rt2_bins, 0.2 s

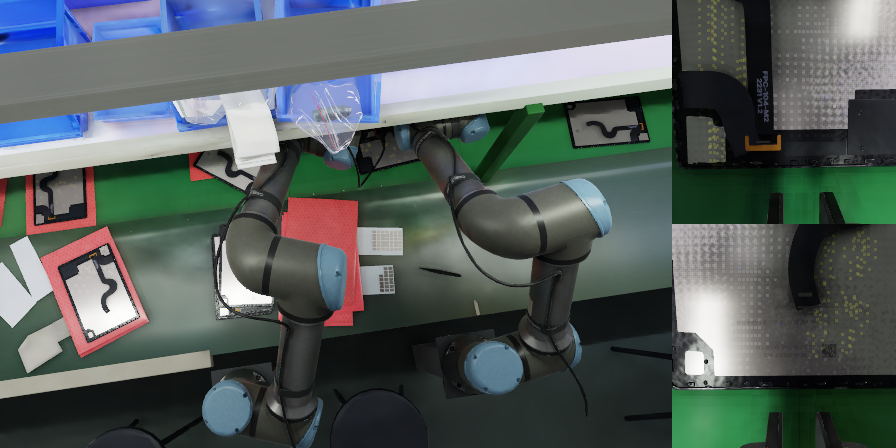R 681 -340 17, -2 0 -100, 100 10 -2, 21. L 653 -68 16, -3 0 -100, -99 -10 3, 23. Camera 114 41 1422, 22 -3 -97, -14 -99 0

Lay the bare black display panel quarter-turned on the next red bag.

0 127 130 126 128 128 128 192 128 126 126 128 128 128 187
